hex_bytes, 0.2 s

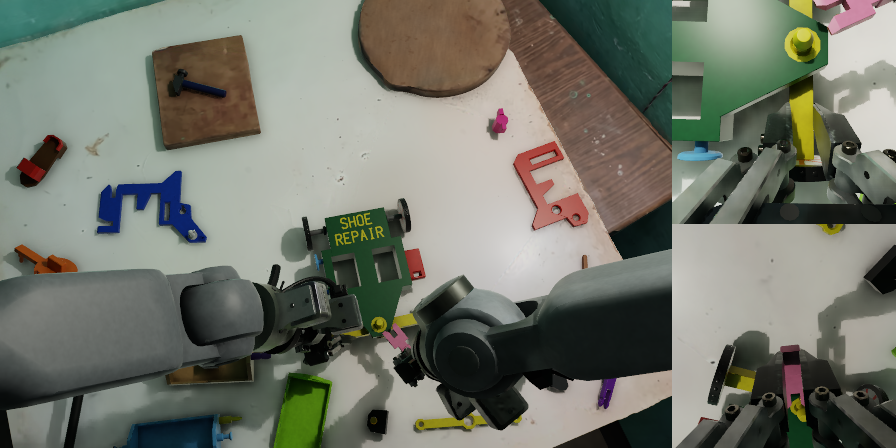R 104 861 115, -9 99 10, -78 -1 -62, 13. L 21 889 151, 50 86 10, 20 -1 -98, 16. Camera 922, 0 94 33, 100 0 0

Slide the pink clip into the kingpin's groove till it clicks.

81181582B7E980576FFFF800800800800800800FFF
